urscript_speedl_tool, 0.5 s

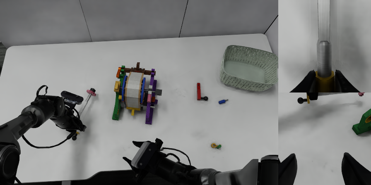R -38 762 151, -74 49 46, 52 0 85, 51. L -259 817 257, 2 100 4, 91 0 -40, 20. Camera 861, -2 90 43, 100 2 0

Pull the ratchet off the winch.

speedl(in_tool([0.000, 0.000, 0.000, 0.00, 0.00, 0.00]), a=5) # right
rq_move(126) # right
speedl(in_tool([-0.036, -0.054, -0.023, -0.05, -0.02, 1.11]), a=5) # left
rq_move(255) # left
